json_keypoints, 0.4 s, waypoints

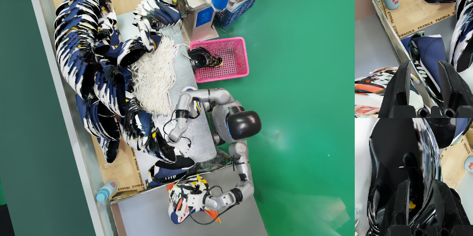R 353 45 183, 40 40 -83, 68 47 56, 25. L 331 248 280, 76 -37 -54, -44 -90 0, 30. Camera 263 -59 1322, -1 -4 -100, -96 28 0
{"right": {"points": [306.0, -3.5, 282.5, 338.0, 34.2, 170.8, 368.9, 55.5, 196.0]}, "left": {"points": [240.3, 293.3, 344.0, 320.1, 226.2, 279.7, 342.0, 270.7, 279.5]}}

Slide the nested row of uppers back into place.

{"right": {"points": [304.6, 11.8, 282.9, 343.3, 44.4, 171.6, 373.2, 67.4, 198.5]}, "left": {"points": [240.7, 292.0, 343.5, 320.4, 224.7, 279.2, 342.4, 269.2, 279.0]}}
